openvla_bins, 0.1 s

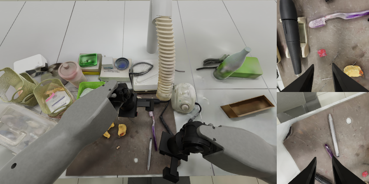R 104 234 498, -24 56 80, -92 -39 0, 29. L -24 87 577, 21 41 89, -10 91 -40, 34. Camera 633, 0 -41 -91

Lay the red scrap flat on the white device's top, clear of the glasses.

128 128 128 128 128 128 83 129 129 129 128 128 127 98
